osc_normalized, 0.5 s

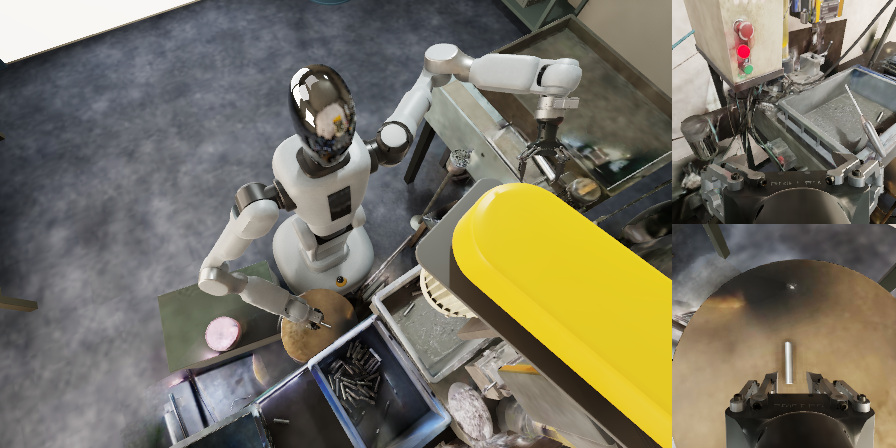R 303 -198 -430, 25 21 -94, 65 -76 0, 34. L 295 582 293, 71 -39 -58, -49 -87 -2, 102. Camera 449 -196 1212, -32 16 -93, 45 89 0

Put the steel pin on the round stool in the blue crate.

[0.039, 0.050, -0.075, 0.000, 0.000, 0.000, 0.31, 0.000, 0.000, 0.000, 0.000, 0.000, 0.000, -1.00]
